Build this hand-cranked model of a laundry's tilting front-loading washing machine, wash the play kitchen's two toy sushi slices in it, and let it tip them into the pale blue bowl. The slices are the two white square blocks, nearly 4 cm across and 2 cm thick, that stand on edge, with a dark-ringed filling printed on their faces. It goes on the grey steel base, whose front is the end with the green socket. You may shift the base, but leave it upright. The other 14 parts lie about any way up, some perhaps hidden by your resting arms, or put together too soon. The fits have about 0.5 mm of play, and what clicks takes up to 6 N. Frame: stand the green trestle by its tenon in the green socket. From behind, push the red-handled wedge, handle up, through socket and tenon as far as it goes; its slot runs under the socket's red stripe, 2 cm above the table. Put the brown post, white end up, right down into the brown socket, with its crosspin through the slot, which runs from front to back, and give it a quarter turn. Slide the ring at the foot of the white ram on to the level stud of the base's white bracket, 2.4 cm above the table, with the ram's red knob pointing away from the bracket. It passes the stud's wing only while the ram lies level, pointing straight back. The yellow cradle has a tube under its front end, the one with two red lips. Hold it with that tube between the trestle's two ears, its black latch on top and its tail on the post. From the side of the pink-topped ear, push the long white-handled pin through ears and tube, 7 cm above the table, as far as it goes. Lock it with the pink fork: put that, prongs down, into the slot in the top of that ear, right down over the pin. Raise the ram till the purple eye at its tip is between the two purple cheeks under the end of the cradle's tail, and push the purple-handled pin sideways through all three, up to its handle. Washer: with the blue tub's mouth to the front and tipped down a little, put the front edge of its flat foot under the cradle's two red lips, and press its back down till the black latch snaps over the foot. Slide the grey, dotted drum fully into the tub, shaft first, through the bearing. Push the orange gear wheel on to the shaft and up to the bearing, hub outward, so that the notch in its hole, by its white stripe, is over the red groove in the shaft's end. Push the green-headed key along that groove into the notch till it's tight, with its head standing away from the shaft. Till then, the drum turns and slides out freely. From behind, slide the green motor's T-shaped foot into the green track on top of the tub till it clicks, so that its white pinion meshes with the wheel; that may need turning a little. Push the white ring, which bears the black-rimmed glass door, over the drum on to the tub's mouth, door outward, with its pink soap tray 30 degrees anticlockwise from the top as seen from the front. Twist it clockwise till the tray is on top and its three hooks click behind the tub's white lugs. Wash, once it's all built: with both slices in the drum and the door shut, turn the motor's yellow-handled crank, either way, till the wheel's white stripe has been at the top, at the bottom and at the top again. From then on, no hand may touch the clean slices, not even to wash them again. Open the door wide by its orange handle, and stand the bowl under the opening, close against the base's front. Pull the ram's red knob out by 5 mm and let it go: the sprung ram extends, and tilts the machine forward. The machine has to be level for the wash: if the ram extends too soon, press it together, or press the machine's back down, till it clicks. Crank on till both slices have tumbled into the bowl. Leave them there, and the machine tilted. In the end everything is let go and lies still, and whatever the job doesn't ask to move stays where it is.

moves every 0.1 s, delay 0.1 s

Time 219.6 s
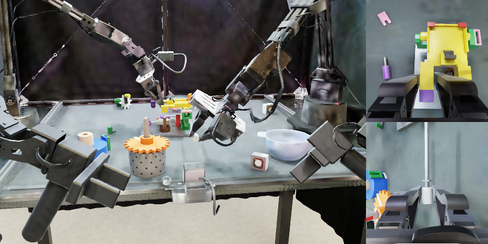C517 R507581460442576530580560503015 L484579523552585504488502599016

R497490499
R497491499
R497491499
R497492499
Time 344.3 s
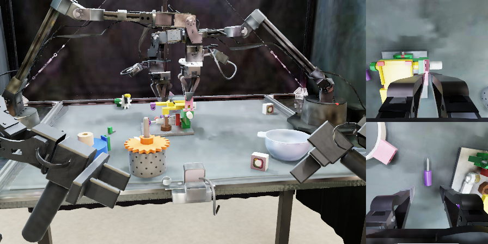C517 R482583551505599484527484405041 L503570506500600499483501598003

L497506499
L498505499
L497505499
L497505499
L498505499
L497505499
L497505499
L497505499
L497505499
L498505499
L498505499
L498505499
L497505499
L497505499
L498505499
L498505499
L498505500
L498505499
L497505499
L498505500
L498505499
L497504499
L497502499
L497502499
L497502499
L498502499
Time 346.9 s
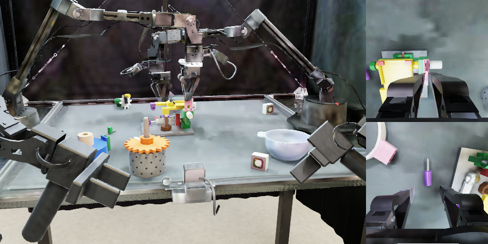C517 R482583551505599484527484405041 L503570506500600499483501598003

L498502499
L498502499
L498502498
L499502498
L499502498
L499502498
L499502497
L498502497
L499502498
L499502497
L499502497
L499502497
L499502497
L499502496
L499502496
L499502496
L499502497
L499502497
L499502497
L499502497
L499502497
L499502497
L499502497
L499502497
L499502497
L499502497
L499502497
L499502498
hold
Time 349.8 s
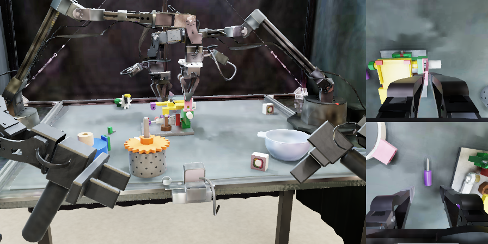C517 R482583551505599484527484405041 L503570505499600498483501599003

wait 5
L500502500
L501503500
L500503501
L498504500
L499504500
L499505500
L499506500
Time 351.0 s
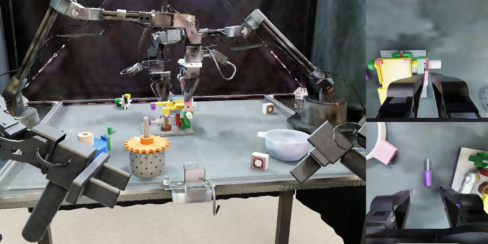C517 R482583551505599484527484405041 L503570505500600499483501598003

L499508500
L499507500
L499506500
L500506501
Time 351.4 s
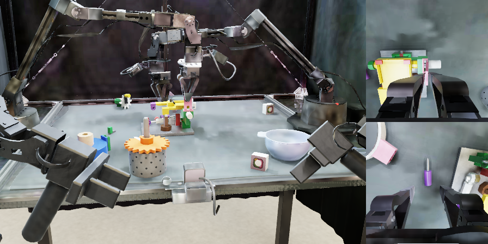C517 R482583551505599484527484405041 L503570505500600499483501598003

L500506501
L500506501
L500506501
L500505501
L500505501
L501505501
L501505501
L500506501
L500506501
L500506501
L500506501
L500506501
L500505501
L500505501
L501504501
L502503501
L502497501
L502491501501500500498
L501493501
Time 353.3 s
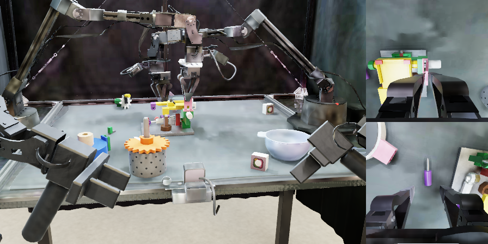C517 R482583551505599484527484405041 L502570505499600498483501598003

L501496500500500499498
L502496502
L501496505
L501497505
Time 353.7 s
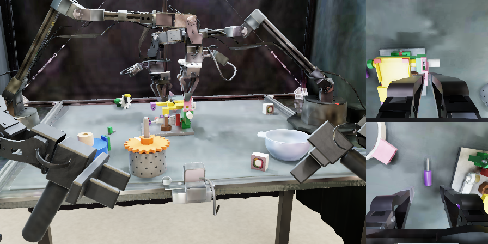C517 R482583551505599484527484405041 L502570504498600498483501599003

L501498504
L501498504
L500498504
L501497504
L500497504
L501497504
L501497504
L501497504
L501497504
L501497504
L500497504
L501497504
L500497504
L501497504
L500497504
L500497504
L500497504
L500497504
L500497504
L501497504
L500497504
L500497503
L500498503
L500497503
L500498503
L500498503
L500498503
L500498503
L500498503
L500498503
L500497503
L500498502
L500497502
L500498502
L500498502
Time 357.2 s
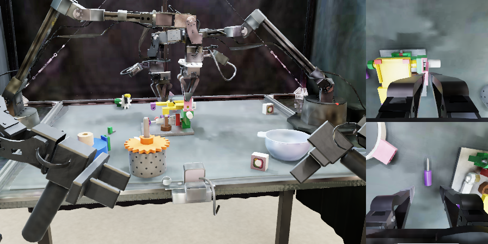C517 R482583551505599484527484405041 L502570505498600498483501599003

hold
L501499495
L501499493
L501498493
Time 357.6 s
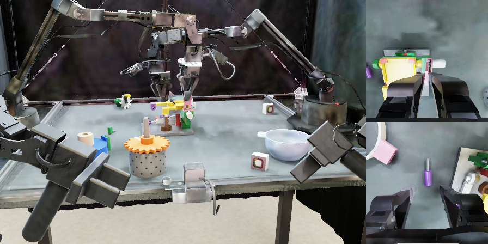C517 R482583551505599484527484405041 L502570507498600499482501598003

L501499494
L501498494
L501498494
L501499495
L501499495
L501499496
L501499496
L501500496
L501499497
L501499496
L501499496
L501499496
L501499496
L501500496
L501500497
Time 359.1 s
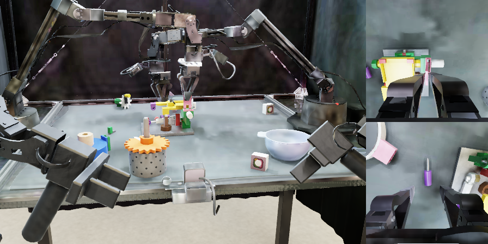C517 R482583551505599484527484405041 L502570506499600499482501598003

hold
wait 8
L499501500
L499502500
L498504500
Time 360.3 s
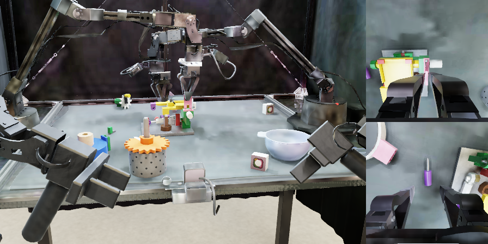C517 R482583551505599484527484405041 L503570506499600499483501598003

L498505500
L498507499500500502498
L497509500
L497508500
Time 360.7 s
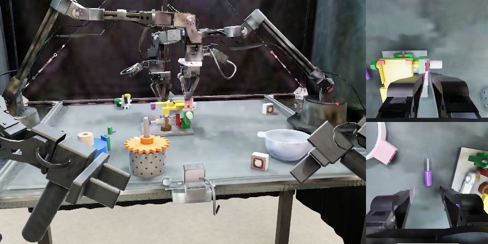C517 R482583551505599484527484405041 L503570506500600499483501598003

L498506500
L498506500
L498507500
L499506500
L499506500
L499506500
L499506500
L499506500
L499506500
L499506500
L499506500
L499506500
L500506500
L499506500
L500506500
L500506500
L500506500
L500505500
L500506500
L500503500
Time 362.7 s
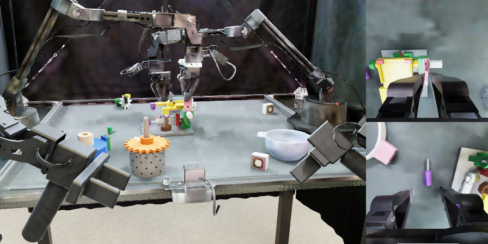C517 R482583551505599484527484405041 L502571505499600498483501598003

L500503500
hold
hold
hold
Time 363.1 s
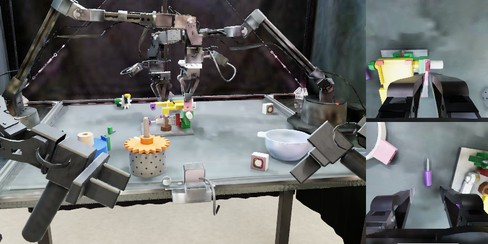C517 R482583551505599484527484405041 L502571506498600499483501598003

L500505500
L499508500
L499507500
L498507500
L498507500
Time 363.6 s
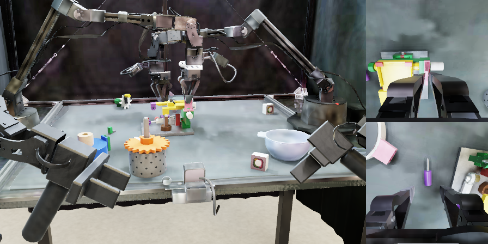C517 R482583551505599484527484405041 L503572506499600499483501598003

L497507500
L498507500
L498507499
L498508500
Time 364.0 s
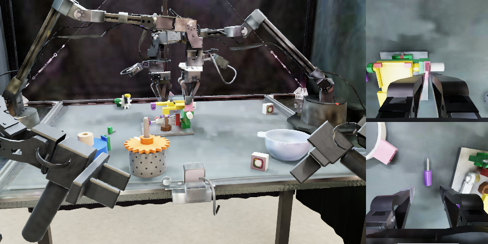C517 R482583551505599484527484405041 L503573506499600499483501598003

L497509499
L498509499
L498509499
L498509499
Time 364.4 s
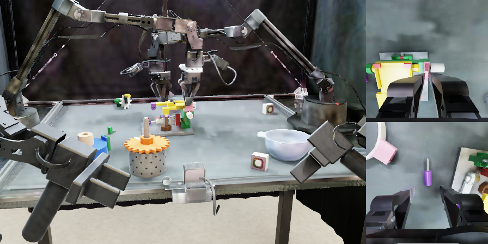C517 R482583551505599484527484405041 L503574506499600499483501598003

L497508499
L498507500
L498506500
L498506500
L498506500
L498505500
L498505500
L498505500
L498505500
L498504500
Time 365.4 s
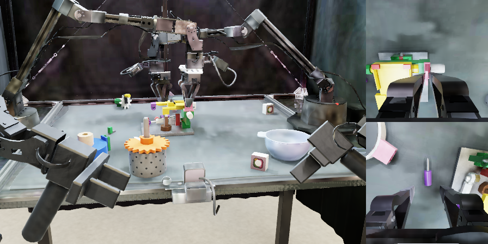C517 R482583551505599484527484405041 L503575506499600499483501598003

L498504500
L498504500
L498503500
L498503500
L498503500
L498503500
L498503500
L499503500
L498503500
L498503500
L498503500
L498503500
L498503500
L498503500
L499502500
L499502500
L499502500
L499502500
hold
L499502500
hold
hold
L499502500
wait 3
L499504500
L498505500
L499504500
L500502501
